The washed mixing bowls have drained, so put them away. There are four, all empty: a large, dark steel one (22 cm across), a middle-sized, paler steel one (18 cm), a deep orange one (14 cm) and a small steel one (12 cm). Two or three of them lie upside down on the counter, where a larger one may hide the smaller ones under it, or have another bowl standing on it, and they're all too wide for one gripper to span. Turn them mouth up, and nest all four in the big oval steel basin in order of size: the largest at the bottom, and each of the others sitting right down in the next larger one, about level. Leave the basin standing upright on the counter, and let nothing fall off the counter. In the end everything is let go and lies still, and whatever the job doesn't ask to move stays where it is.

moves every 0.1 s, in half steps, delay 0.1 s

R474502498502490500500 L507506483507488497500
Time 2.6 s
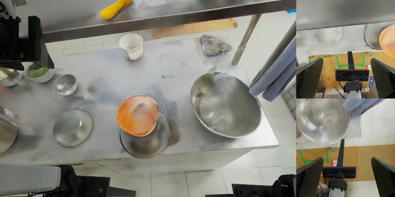C558 R588576316502590543600500496087 L417573325503587549600499495087

R446506496506478501500 L513512465513478494500
R396518491508458503488 L524540431516466488500
R361520486513444506488 L535552412522460487500
R340522487517434508485 L535584424518460484500
R337526493519432511492 L531604452514460484500
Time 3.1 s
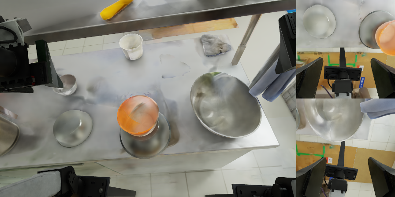C558 R571581314491590542598501519074 L422584312503587550599493508087

R338534499516432512487 L524626501506460485500
R336538501516432512492 L523636534502462484500
R336538501518432513488 L525634566500462486500
R335538499520434513492 L526630587500464486500
R335542495520434515488 L533624606498466488500
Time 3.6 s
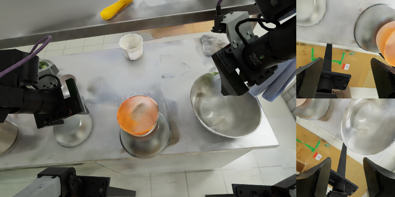C558 R539591311468588536578503562056 L429614307502590543595485527087

R333548494518436515493 L536624614496470487500
R334552490518436515493 L547614622495474489500
R332552486520436515500 L557602627499476490500
R334552476522438517500 L570592629501482490500
R332550472522438517500 L577578638503484490500
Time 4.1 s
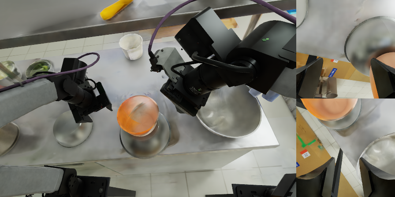C558 R508604306451584525546500589044 L437643322502597526589486543087

R337554465522440517500 L587570638507488491500
R342556461521442519500 L595572625505490493500
R382550463514454514500 L580562588503494494500
R414542467509466509500 L564548560500498498500
R450520483505480507500 L534522533
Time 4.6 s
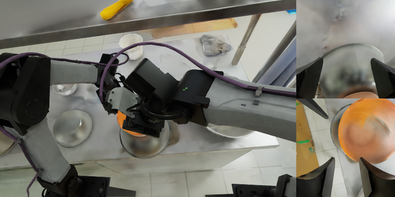C558 R481617297441580512513494599044 L454661342505597523588485546087

R471506492505486507500 L517504523
R482500495503490507500 L506498515
R486498496501492506500 L502498512
R489500494499494504500 L502498512
R489502492499494504500 L503498510
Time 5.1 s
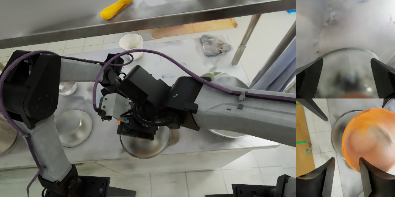C558 R478619296439578511508492599044 L456663345506597524587484546087

R491502493500494502500 L503500508
R495504495
R497504495 L498504498
R498504498 L497502495
L497500495
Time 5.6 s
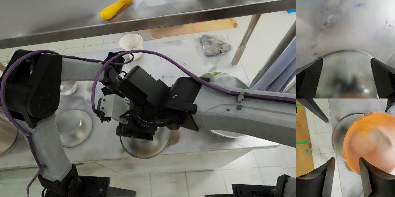C558 R477619295438578510505492600044 L457663347505597525587483547087

L499500496
hold
hold
R492508503502502502500
R483514508503502507500
R477536509503502507500
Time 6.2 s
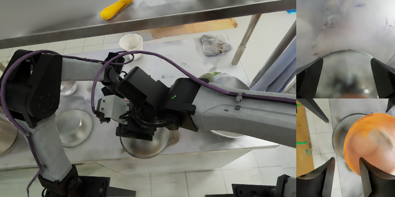C558 R476619295437577510505492600044 L457663347505597525587484547087

R472550510501502504500
R470562510
R470564510
R479552505500504502495
R485540504500504500495
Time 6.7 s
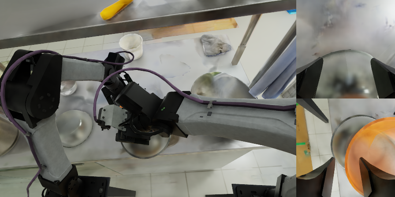C558 R472632296438578508503492600043 L457663347505597525587484547087

R489516505
R495504505
R499500506500506502487
R501500506500506500487
R503500505500506500492
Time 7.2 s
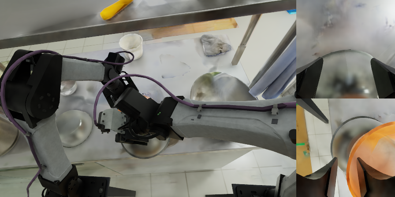C558 R470636295437577508502492600031 L457663347505597525587484547087

R503500505500506500500
R503500505500506500500
R501498504
R501498506500504500473
R501498504500504500473
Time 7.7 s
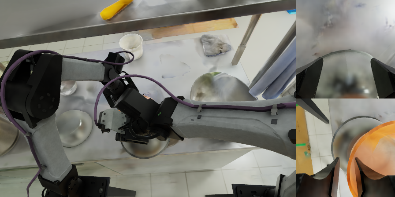C558 R470636295437577508504492600020 L457663347505597525587484547087

R501498504500502500488
hold
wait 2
R507486497499500496498
R513474494497502493498
R535452513497510493498
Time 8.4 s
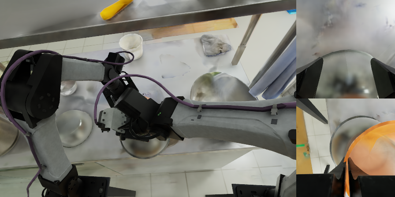C558 R471636296438578510505492600003 L457663347505597525587484547087

R555430538501520496498
R572424579506532503498
R578422620513540510498
R567442651518542513498
R558468658518540513498
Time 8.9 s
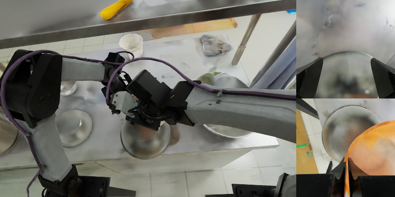C558 R481630307441579517521494598003 L457663346505597525587484547087

R538502655514536512498 L506510501504498499500
R522528657512534514498 L514522502507496497500
R516550658507534509498 L521540491507496497500
R518548660505536507498 L528554488508496497500
R522526671509540507498 L529552478506496499500
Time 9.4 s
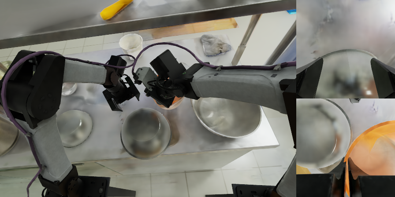C558 R494641332449580530546496589003 L459665343505597524587484547087

R531508676511544506498 L528546472504496499500
R535500679516546502498 L525528469506496499500
R536502675516546500498 L522516471506496499500
R525514639514536500498 L518506470508496499500
R517528606510526499498 L518496474508496497500
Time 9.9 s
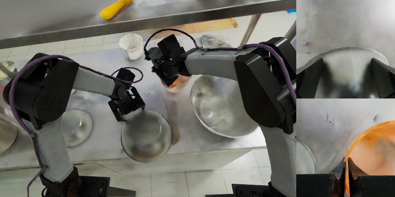C558 R499649363458578545568495573003 L463673333504598520587487547087

R509536562508516499498 L515488482511498495500
R502536543508508499498 L511484492511500495500
R501524533510504499498 L499472520510502497500
R501512533512502500498 L486462540510502499500
R502504529510502499498 L484438568523508507500
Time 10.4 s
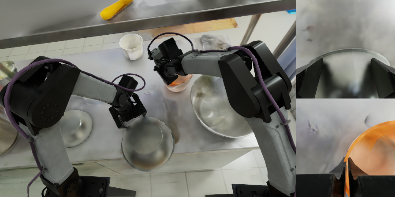C558 R501659370463580547574495567003 L464673326503598519588488547087

R505504525508502499498 L484414587534516515500
R505504521506502499498 L507394578555530528500
R505502521506502499498 L528388559567542538500
R505504521506502499515 L557392526574552545500
R505502521506502499515 L568402506576556547500
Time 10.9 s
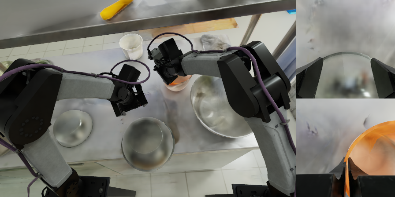C558 R501659371462579548574494567004 L467659335497591542595490529087

R505502519506502499525 L573410498578556548500
R504496517506500499514 L579408499580554546500
R505478507504500499508 L587414488580552546500
R507466493500498498500 L592418479580550546500
R513442480 L589436460576548547500
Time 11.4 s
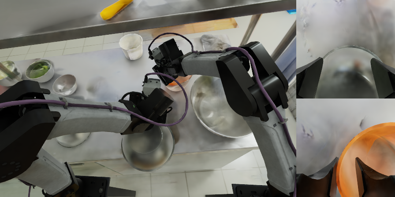C558 R502660373464578550575493566030 L485648325500566575597518484087

R518412470 L582456447574546551500
R518400472500498500500 L565488430568542558500
R518398474504498501500 L550504418564540562500
R514430476 L536512406562538561500
R514466470496496497500 L528514401560538559500
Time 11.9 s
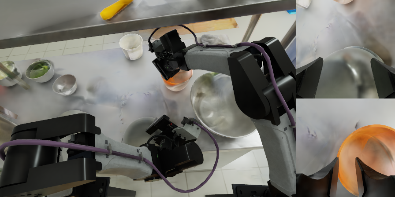C558 R502648373462576553576492565030 L501648307517537591570561462087

R517488468493496495500 L511522396560536559500
R517492468491496495500 L499528395558536561500
R514486472493498495500 L482532398558534561500
R512484473494496497500 L471534403556534561500
R509482477 L456542415556532559500
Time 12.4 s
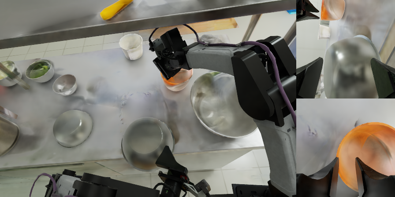C558 R503648371463577552575492565030 L504659282538518591520594473087

R504480486 L446546424554532558500
R499486496 L447538450544524545500
L456528469532516531500
R498506498 L473508492518504513500
R498508498 L481496503512496502500
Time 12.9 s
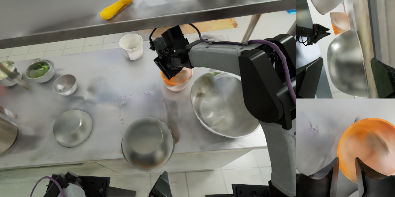C558 R504644369463577552575491566030 L496670267556511582480598500087

R498506498 L487490508507494497500
R498506500 L489492508507494497500
R498506500 L488494510505494497500
R498504500 L488494510505494497500
R498504500 L489496508505496497500
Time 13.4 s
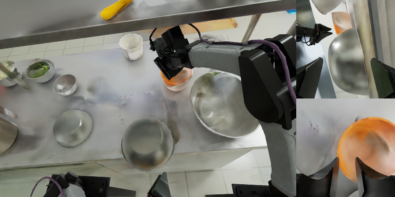C558 R504645369463578551575492566030 L496670267555510583479598502087

R500504500 L491496507
R500504500 L493498505
R500504502 L498496502
R500504500
R500504502
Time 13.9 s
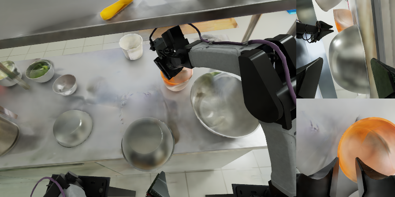C558 R504645369463577551574492566030 L494669268555507584480598504087

R500504500
R500504500
R512490486504500503500 L493502505
R524478471507500505500 L484502510498498498500
R556460433509502507500 L478504525498492498500
R572428419516502512500 L474506539498486500500
R587414411518504515507 L477504549500480500500
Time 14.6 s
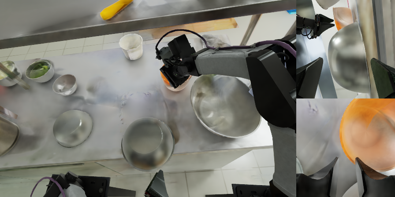C558 R513649357465581547575494566030 L492669270553507584481598503087

R593420414516506514507 L477502551500480502500
R601434413508508513507 L482490542500484502500
R608448408501510510500 L484482530500488502500
R610448407497512510500 L488468527498488498500
R612450397491514509500 L496456526497488493500
